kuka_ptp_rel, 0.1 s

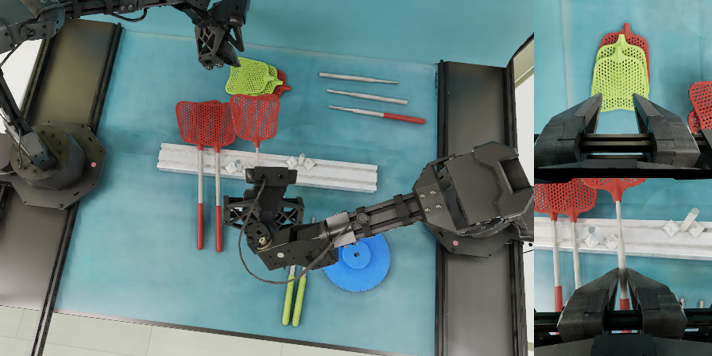R joints 22 29 -1 -45 74 124, -30 2 96, 67 18 -72, 13 -98 -12, 8. L joints 49 17 15 -41 44 79, 290 86 90, -5 -56 -83, -100 7 2, 35. Camera -239 -27 897, 29 2 -96, 11 -99 1

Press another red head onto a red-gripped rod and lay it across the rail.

R: PTP_REL {A1 0.07, A2 0.90, A3 0.80, A4 -0.42, A5 -1.23, A6 0.81}
R: GRIP(0.0)
L: PTP_REL {A1 -0.08, A2 0.00, A3 -0.11, A4 0.15, A5 0.03, A6 -0.20}
L: GRIP(35.6)
